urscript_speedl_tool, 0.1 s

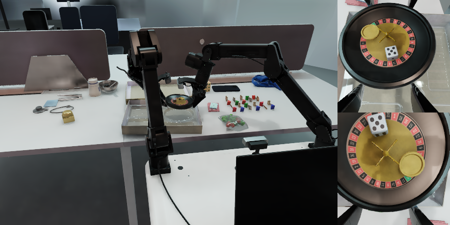R 115 482 970, -26 97 -2, -2 1 100, 62. L -21 476 967, 67 74 0, 2 -3 -100, 61. Camera 559, 0 48 88, 100 0 0

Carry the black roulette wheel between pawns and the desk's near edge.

speedl(in_tool([-0.130, -0.016, -0.061, 0.01, 0.00, 0.03]), a=5) # right
rq_move(81) # right
speedl(in_tool([0.114, 0.007, 0.087, -0.03, 0.03, -0.02]), a=5) # left
rq_move(81) # left
